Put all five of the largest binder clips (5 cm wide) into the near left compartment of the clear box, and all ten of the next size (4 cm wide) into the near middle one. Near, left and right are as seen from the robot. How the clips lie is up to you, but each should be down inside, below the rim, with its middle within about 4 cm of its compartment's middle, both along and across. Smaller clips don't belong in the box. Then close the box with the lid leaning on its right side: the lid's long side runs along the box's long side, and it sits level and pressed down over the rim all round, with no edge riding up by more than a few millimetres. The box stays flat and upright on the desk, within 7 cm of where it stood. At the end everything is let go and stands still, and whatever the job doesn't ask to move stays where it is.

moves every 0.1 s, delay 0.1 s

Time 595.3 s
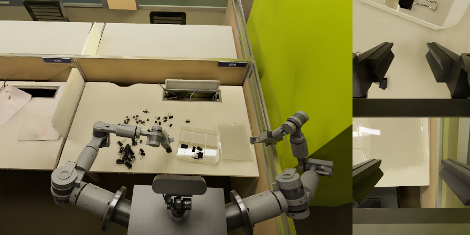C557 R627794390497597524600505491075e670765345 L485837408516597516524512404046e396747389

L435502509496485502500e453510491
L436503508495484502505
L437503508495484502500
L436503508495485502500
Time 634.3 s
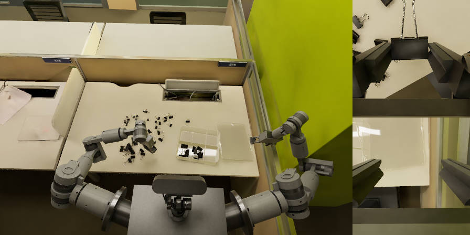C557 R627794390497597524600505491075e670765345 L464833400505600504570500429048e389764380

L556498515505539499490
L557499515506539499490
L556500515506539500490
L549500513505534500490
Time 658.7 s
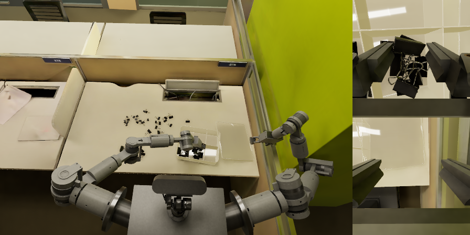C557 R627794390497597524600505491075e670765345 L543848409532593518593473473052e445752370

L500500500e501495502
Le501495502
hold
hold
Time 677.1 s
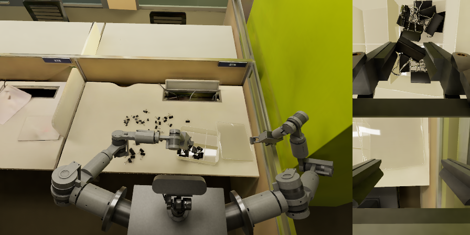C557 R627794390497597524600505491075e670765345 L529834403530594517482524405036e429752379

L544498481495504500500
L536501484496503499500
L526504487497503499500
L514517494e515497492
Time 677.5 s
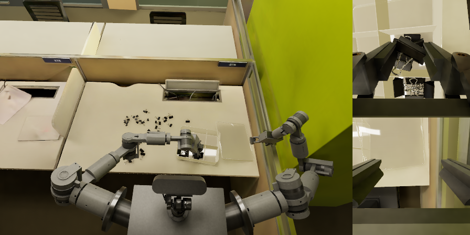C557 R627794390497597524600505491075e670765345 L543836396530595510477518404037e441750374

L504528498e507503493
L501526498
L500521497
L500511498500500500514
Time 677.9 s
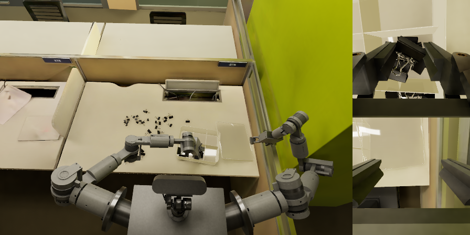C557 R627794390497597524600505491075e670765345 L545845395531595509477517404037e445751371

L500503499500500500508
L500500500500500500505
Le500494503
Le500494503
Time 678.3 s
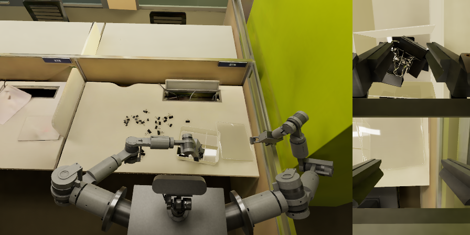C557 R627794390497597524600505491075e670765345 L545847394531595509476517404045e445752370

hold
hold
hold
L500492500
L500484501
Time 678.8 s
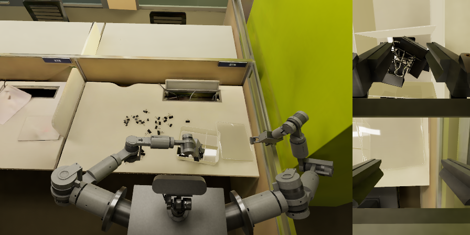C557 R627794390497597524600505491075e670765345 L545845394531595510476518404045e444750372

L497478503
L493474504
L480482509503498500500
L468491514505497501500e467494521
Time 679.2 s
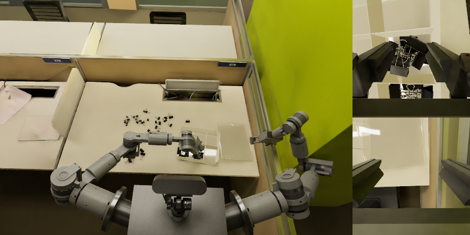C557 R627794390497597524600505491075e670765345 L542835396532594511478519404045e439747377

L464498515504498501500e466496519
L464500515504498501500
L473500512503498501500
L482501507502498500500
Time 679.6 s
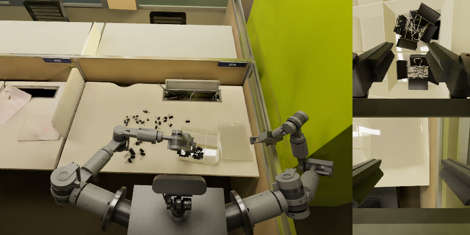C557 R627794390497597524600505491075e670765345 L527835403529594518481524405045e428746383

L491501503
L497501500
hold
hold
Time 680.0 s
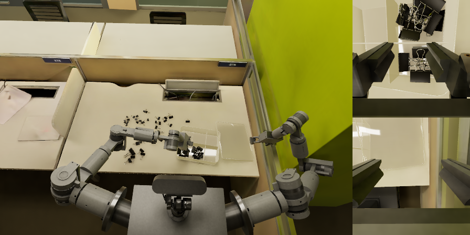C557 R627794390497597524600505491075e670765345 L525835404530594519482525405045e423747385

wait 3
L490501500499497501500
L480501499498494501500
L461502500496489502500
L446503500495484503500
L438503501495482503506
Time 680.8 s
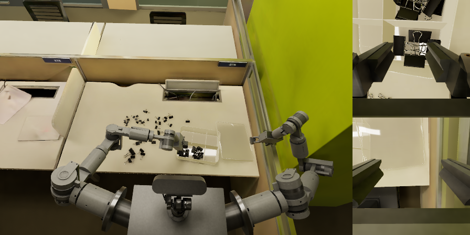C557 R627794390497597524600505491075e670765345 L510836404523595519498520402045e414748386

L436503500494482502506
L435504500494482503508e454513497
L434503499494482503505e455513494
L434503499493481503507
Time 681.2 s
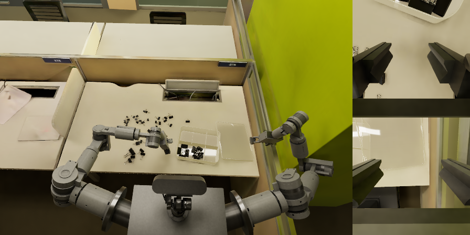C557 R627794390497597524600505491075e670765345 L482837405515598515525511404052e395752387

L434504500493482503505
L435504500494482503507
L434503499494481503505
L434503499494481503507e457505485
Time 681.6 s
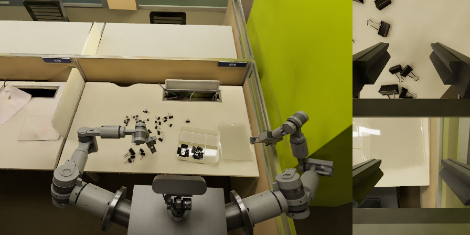C557 R627794390497597524600505491075e670765345 L455838406507599509551504414058e376753384

L435503500494481504505e459504483
L443504498494483503506
L449505498495486502500
L466515499497491501500
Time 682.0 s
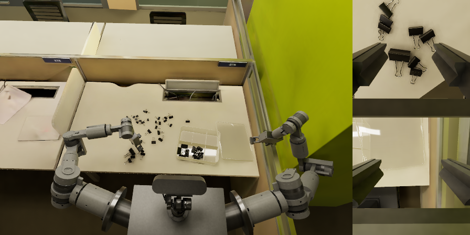C557 R627794390497597524600505491075e670765345 L430840406501600502571500429063e361754379

L481524500498496501500
L491523499
L497519499
L500510500
